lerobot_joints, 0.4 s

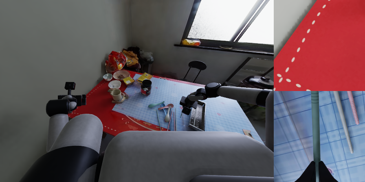R joints -43 70 -62 -99 -41 -29 -54, 415 -302 82, 1 -1 -100, 56 83 0, 3. L joints 28 28 51 -147 21 74 -16, 410 468 200, 70 33 -63, 25 -94 -22, 89. Torso joints 650. Base. Camera 61 59 627, 71 1 -71, 1 -100 0
{"right_j1.pos": -43.0, "right_j2.pos": 70.3, "right_j3.pos": -61.5, "right_j4.pos": -99.5, "right_j5.pos": -40.9, "right_j6.pos": -28.7, "right_j7.pos": -53.5, "right_grip.pos": 3, "left_j1.pos": 28.4, "left_j2.pos": 28.2, "left_j3.pos": 50.5, "left_j4.pos": -146.6, "left_j5.pos": 20.9, "left_j6.pos": 73.6, "left_j7.pos": -15.8, "left_grip.pos": 99, "t1.pos": 650.5, "forward.pos": 0.0, "left.pos": 0.0, "turn_left.pos": 0.0}

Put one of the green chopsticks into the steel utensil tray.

{"right_j1.pos": -40.8, "right_j2.pos": 74.5, "right_j3.pos": -58.0, "right_j4.pos": -90.8, "right_j5.pos": -47.4, "right_j6.pos": -40.0, "right_j7.pos": -43.8, "right_grip.pos": 0, "left_j1.pos": 28.4, "left_j2.pos": 28.2, "left_j3.pos": 50.5, "left_j4.pos": -146.6, "left_j5.pos": 20.9, "left_j6.pos": 73.6, "left_j7.pos": -15.8, "left_grip.pos": 99, "t1.pos": 650.5, "forward.pos": 0.0, "left.pos": 0.0, "turn_left.pos": 0.0}
